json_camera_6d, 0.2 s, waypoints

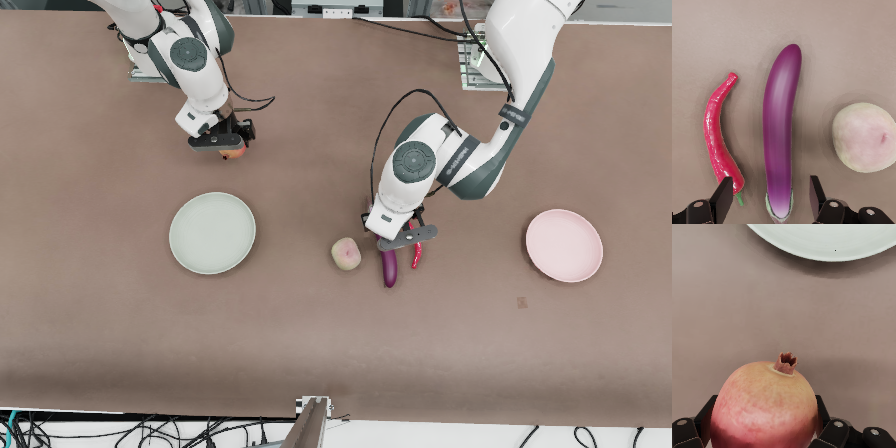R -282 -216 1097, 0 32 95, -100 6 -2, 78. L 126 4 975, 0 32 95, -97 24 -8, 66. Camera 1037, 0 -32 -95
{"right": {"position": [-0.282, -0.216, 1.097], "rotation": [0.060, 0.946, -0.318, -0.998, 0.056, -0.020], "gripper": 0.078}, "left": {"position": [0.126, 0.004, 0.975], "rotation": [0.255, 0.916, -0.309, -0.967, 0.243, -0.078], "gripper": 0.066}}

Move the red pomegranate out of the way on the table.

{"right": {"position": [-0.282, -0.212, 1.110], "rotation": [0.059, 0.947, -0.316, -0.998, 0.055, -0.021], "gripper": 0.038}, "left": {"position": [0.125, 0.011, 0.990], "rotation": [0.255, 0.916, -0.309, -0.967, 0.243, -0.079], "gripper": 0.065}}
